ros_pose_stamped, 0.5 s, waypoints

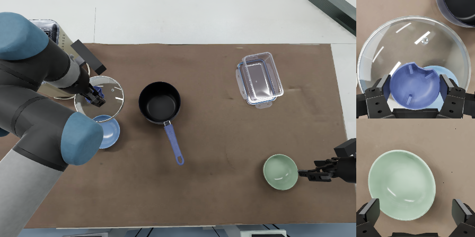R 390 -461 131, -6 28 -96, 32 -90 -29, 84. L 630 263 219, -1 0 -100, -72 -69 0, 57. Camera 455 7 757, 18 -2 -98, 0 -100 2
right_pose: {position: {x: 0.3897, y: -0.4608, z: 0.1306}, orientation: {x: -0.975, y: -0.167, z: 0.008, w: 0.146}}
right_gripper: {position: 0.0844}
left_pose: {position: {x: 0.6298, y: 0.2629, z: 0.2195}, orientation: {x: 0.920, y: -0.391, z: -0.002, w: 0.001}}
left_gripper: {position: 0.0567}

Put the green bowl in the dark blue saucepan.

right_pose: {position: {x: 0.3832, y: -0.4880, z: 0.1083}, orientation: {x: -0.973, y: -0.168, z: 0.031, w: 0.153}}
right_gripper: {position: 0.0848}
left_pose: {position: {x: 0.6298, y: 0.2631, z: 0.2188}, orientation: {x: 0.920, y: -0.391, z: -0.002, w: 0.001}}
left_gripper: {position: 0.0165}
